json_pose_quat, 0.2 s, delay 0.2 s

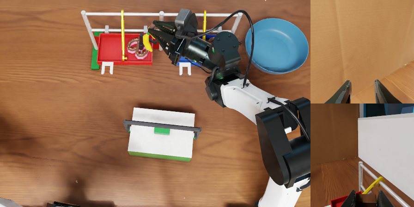R 453 41 257, 46 89 9, 89 -46 -2, 21. L 127 571 303, 55 83 -4, 83 -55 0, 24. Camera 28 32 901, 33 1 -94, 1 -100 -1
{"right": {"position": [0.453, 0.041, 0.257], "rotation": [0.388, -0.580, -0.347, -0.626], "gripper": 0.021}, "left": {"position": [0.127, 0.571, 0.303], "rotation": [0.326, -0.636, -0.342, -0.611], "gripper": 0.024}}

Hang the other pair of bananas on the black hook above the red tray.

{"right": {"position": [0.453, 0.048, 0.225], "rotation": [0.395, -0.588, -0.350, -0.613], "gripper": 0.010}}
